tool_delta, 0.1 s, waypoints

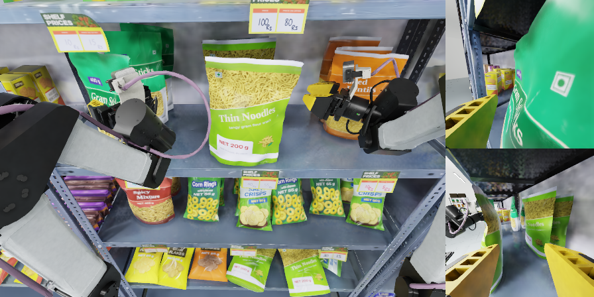R 224 257 558, -89 -16 43, 42 5 90, 67. L -256 232 494, -72 -22 65, 68 -5 73, 75. Camera 427, -1 62 79, 100 1 0

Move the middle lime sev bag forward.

R495537539499501498510 L500500501500500500501
